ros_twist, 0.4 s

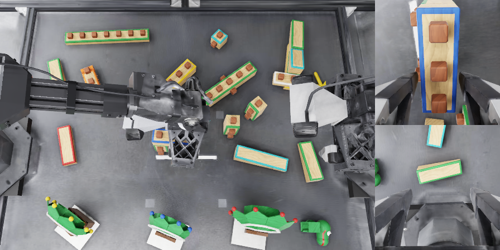R 0 -243 224, -1 11 -99, 100 -2 -1, 56. L 29 6 82, 1 6 -100, 100 -8 0, 41. Camera -156 -1 806, 29 0 -96, 0 -100 0

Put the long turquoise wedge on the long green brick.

right_twist: {linear: {x: 0.003, y: 0.041, z: -0.054}, angular: {x: -0.05, y: 0.01, z: -0.08}}
right_gripper: {position: 0.057}
left_twist: {linear: {x: 0.001, y: -0.003, z: 0.008}, angular: {x: 0.00, y: 0.00, z: 0.00}}
left_gripper: {position: 0.041}
